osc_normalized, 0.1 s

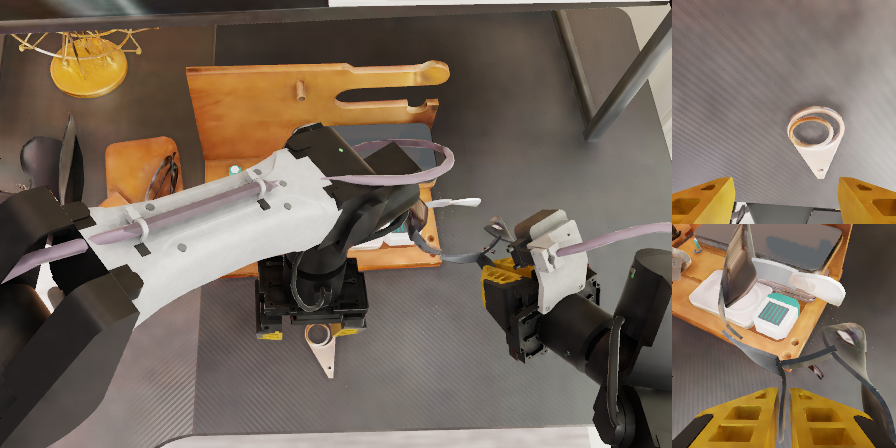R 240 -219 111, 72 45 -53, 51 -86 -4, 4. L 207 -28 48, -21 4 -98, 5 -100 -5, 52. Camera -2 -6 738, 43 -8 -90, -3 -100 7

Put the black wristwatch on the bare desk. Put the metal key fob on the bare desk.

[-0.013, 0.065, -0.009, 0.004, -0.006, 0.079, 1.00, -0.008, 0.086, 0.043, 0.000, -0.025, -0.021, -0.28]
